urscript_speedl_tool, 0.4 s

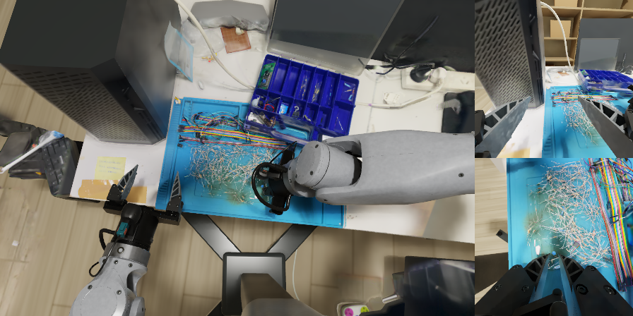R 75 728 133, -33 94 8, 24 0 97, 14. L -158 608 134, 15 27 95, 99 -1 -16, 83. Camera 743, 1 96 27, 100 -1 0

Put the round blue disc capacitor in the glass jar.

speedl(in_tool([0.002, 0.001, 0.000, 0.00, 0.00, 0.00]), a=5) # right
rq_move(212) # right
speedl(in_tool([0.000, 0.000, 0.000, 0.00, 0.00, 0.00]), a=5) # left
rq_move(0) # left
